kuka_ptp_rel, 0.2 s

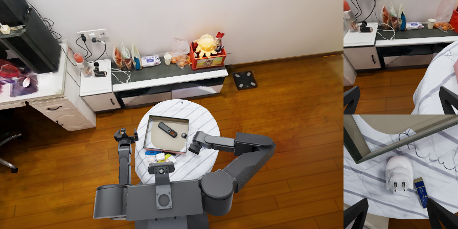R joints -54 53 91 -119 -60 -14 76, 291 -205 100, 0 0 -100, 84 -55 0, 73. L joints -5 -5 1 104 4 0 -31, 439 236 103, 93 2 -37, 1 -100 -3, 99. Camera -14 -35 1238, 43 -3 -90, -8 -100 -1

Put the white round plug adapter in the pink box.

R: PTP_REL {A1 0.14, A2 -0.20, A3 0.26, A4 0.50, A5 0.12, A6 0.11, A7 0.00}
R: GRIP(74.1)
